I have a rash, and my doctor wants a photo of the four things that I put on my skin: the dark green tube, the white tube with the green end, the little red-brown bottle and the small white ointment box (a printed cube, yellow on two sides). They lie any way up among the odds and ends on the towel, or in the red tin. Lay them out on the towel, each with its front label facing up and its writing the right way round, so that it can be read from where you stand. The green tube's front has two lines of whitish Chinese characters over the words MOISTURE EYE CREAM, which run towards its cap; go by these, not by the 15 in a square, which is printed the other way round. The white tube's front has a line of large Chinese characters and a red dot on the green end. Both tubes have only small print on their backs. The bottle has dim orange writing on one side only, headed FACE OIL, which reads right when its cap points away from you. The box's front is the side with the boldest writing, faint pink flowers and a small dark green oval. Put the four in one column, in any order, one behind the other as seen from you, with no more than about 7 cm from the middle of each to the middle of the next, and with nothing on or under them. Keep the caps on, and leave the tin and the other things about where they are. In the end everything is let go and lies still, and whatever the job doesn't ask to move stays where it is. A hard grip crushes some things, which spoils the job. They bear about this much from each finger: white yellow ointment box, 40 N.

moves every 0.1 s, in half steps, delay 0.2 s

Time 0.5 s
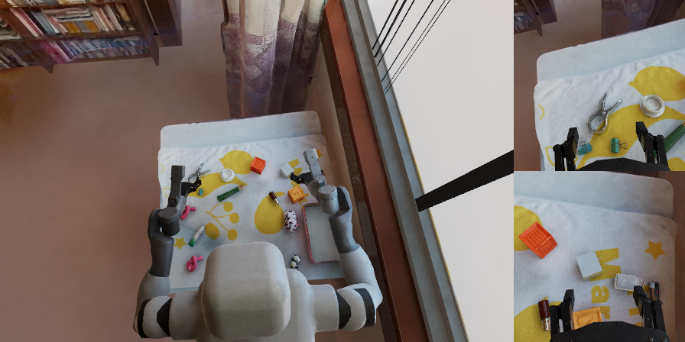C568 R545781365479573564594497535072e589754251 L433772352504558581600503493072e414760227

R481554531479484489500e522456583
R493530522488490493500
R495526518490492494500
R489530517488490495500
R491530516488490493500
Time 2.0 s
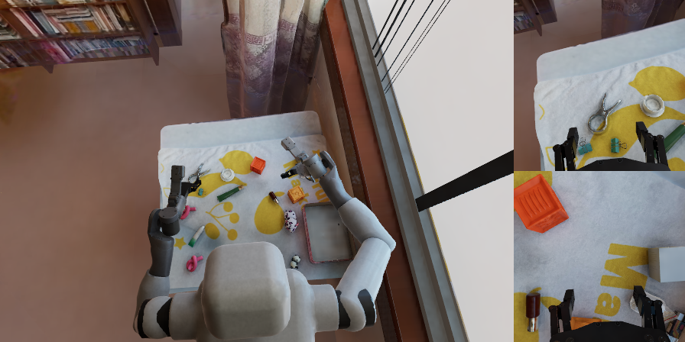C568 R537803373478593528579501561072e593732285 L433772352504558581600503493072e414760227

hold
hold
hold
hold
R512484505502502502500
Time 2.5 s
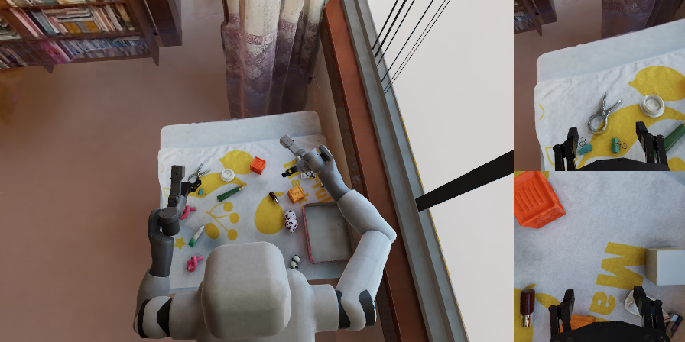C568 R538802374478594527579501561072e593728289 L433772352504558581600503493072e414760227

R525468513
R539470524504504502500
R547480530506504502500
R555496529504506500500
R558502531504506500500e514470507
R533502518e510474508
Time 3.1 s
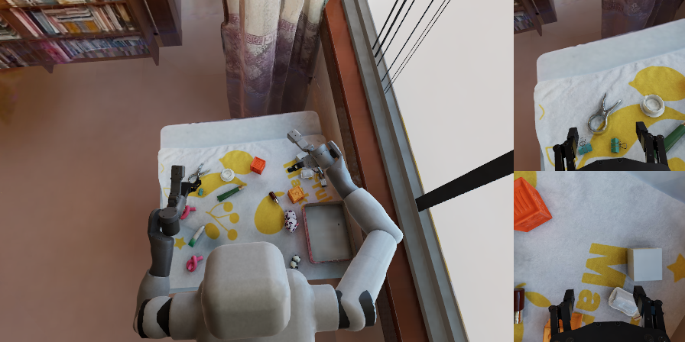C568 R546798379477593530581501559072e596725289 L433772352504558581600503493072e414760227

R535504518502504498500
R529508521
R533510520502504500500
R519504513
R510508510
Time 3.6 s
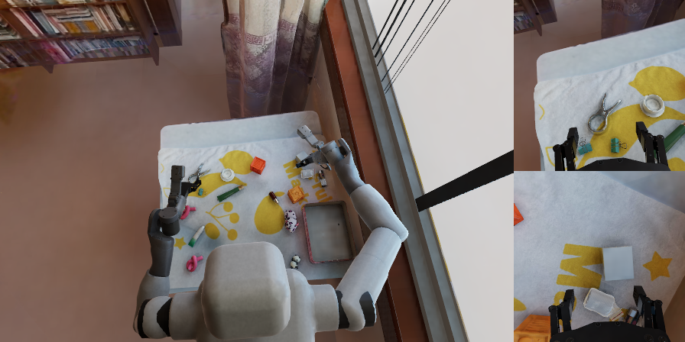C568 R555799385478592533582500557072e597721290 L433772352504558581600503493072e414760227

R509510512500500502500
R510510510500502502500
R510508510
R506508508
R504510506502502502500
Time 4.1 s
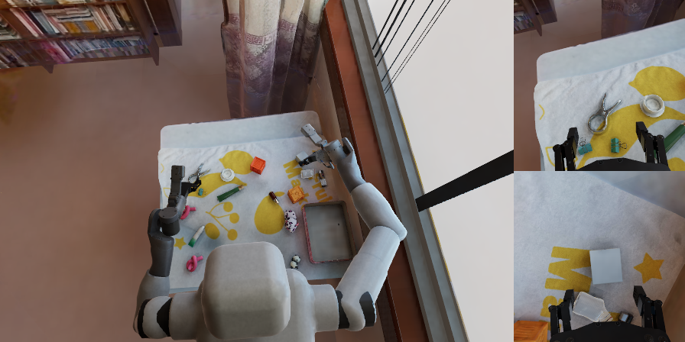C568 R557801387477591533583501556072e596721291 L433772352504558581600503493072e414760227

R502512506504504502500e502498500
R502512504e502496500
R506506502
hold
hold
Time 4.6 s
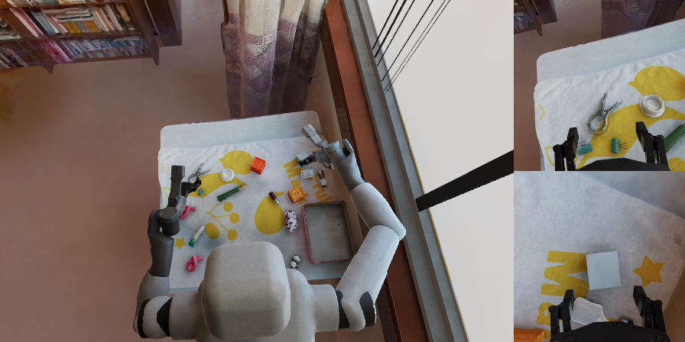C568 R557803388476591535584501555072e595721292 L433772352504558581600503493072e414760227

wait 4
R496516508500492500500
R491534514500484500500
R493540514500490500500
R495540514
R494534510
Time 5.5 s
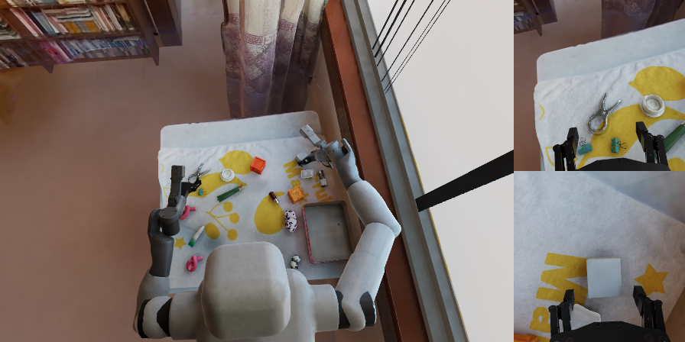C568 R555809391474590534580500560072e590721295 L433772352504558581600503493072e414760227

R492528506
R496520504
R498514502
R500508500500500500494
R500504498500500500494
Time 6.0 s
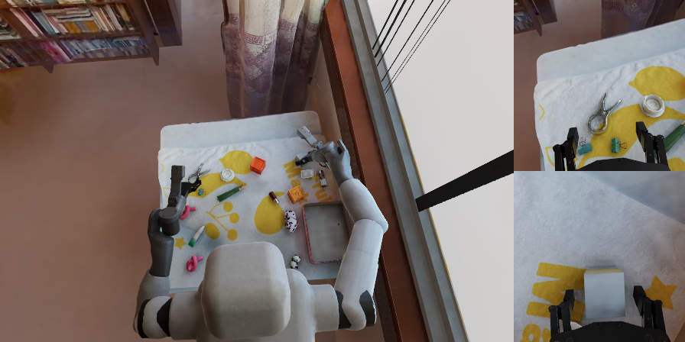C568 R554814393474590534580500560071e584723297 L433772352504558581600503493072e414760227

R502502498498500500488
R502502498498500500488
R502500500500500500488
R500500500500500500488
R500500500500500500488
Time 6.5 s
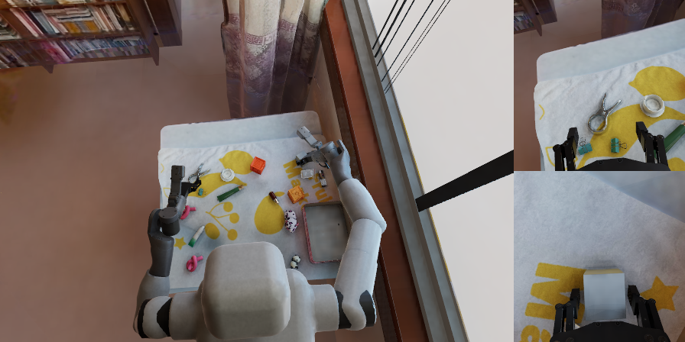C568 R554815393474590534580501560055e583723298 L433772352504558581600503493072e414760227

R500502500500500500488
R502502500500500500488
R502500498500500500488
R502500498500500500494
R502502498500500500494
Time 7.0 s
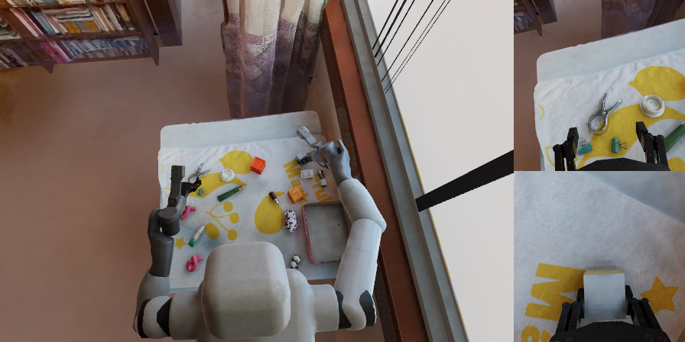C568 R554815393474590534580500560044e584723298 L433772352504558581600503493072e414760227

R500488500500500500494
R500474500500500500504
R500434502
R500404502
R500430506
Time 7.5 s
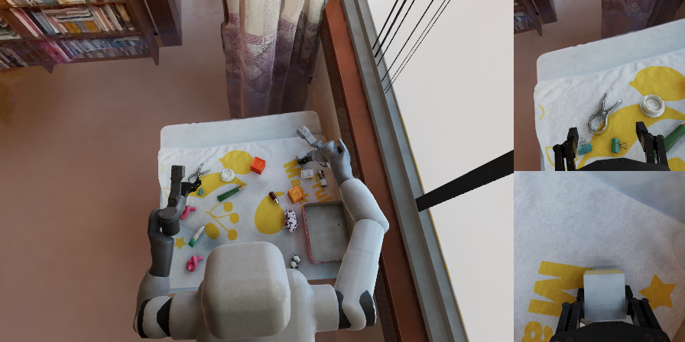C568 R554810392475591533580501560044e586721297 L433772352504558581600503493072e414760227

R498474504
hold
hold
hold
R492482492507494512500 L514500493495504486500
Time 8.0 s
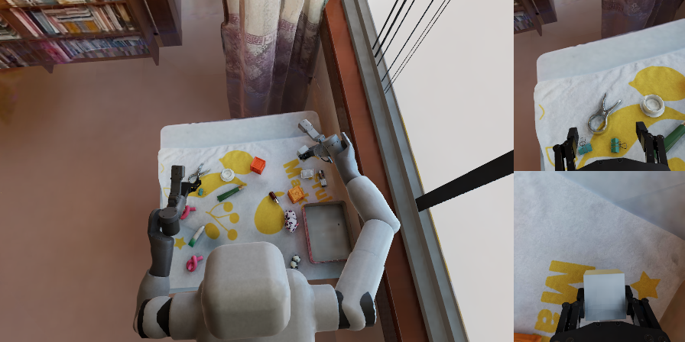C568 R553800393472590535579501561044e594718294 L434772352506559581600501492072e415761227

R481464487515490523500 L527500487491506470500
R471458473515490525500 L523498489491506470500
R456462464513490521500 L518496491493504474500e490496502
R454466466513490517500 L514498493493504478500e480492499
R454470464513490517500 L510500494493504480500
R450470460513490521500 L516502491493504476500
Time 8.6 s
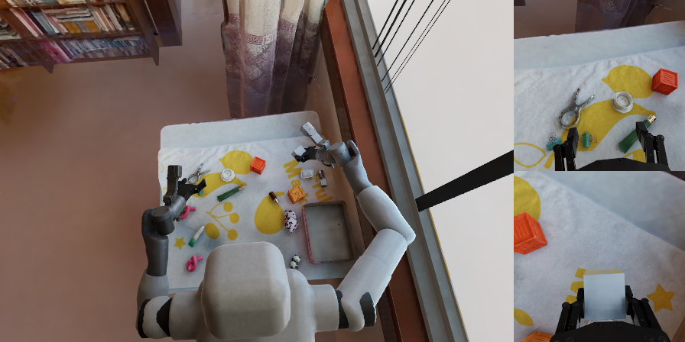C568 R545791387454579542573507568044e602719286 L440771349523561576597478488072e415761228

R454476460511490520500 L516500491493504478500e486494497
R454478460511490518500 L516502491493504478500e476490497
R448474458511490520500 L512504491493504478500
R452476462511490518500 L516504491493504478500
R454480462511492518500 L516504491491504478500
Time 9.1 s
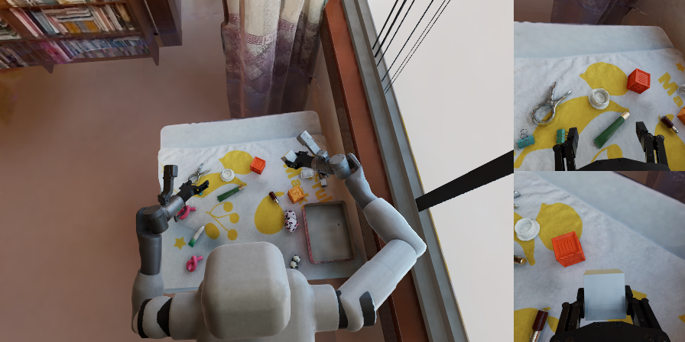C568 R532783378438564545565511575044e608721278 L445771347540558571589457485072e412759228

R448478458513490519500 L520502491491506474500e472486499
R452480458511490520500 L518498495493504478500e458480496
R452480460511492520500e503522474 L510508492491504482500
R448480458513490519500e501524476 L522506489491506476500
R448482458511490518500 L516506491491504478500e474486497
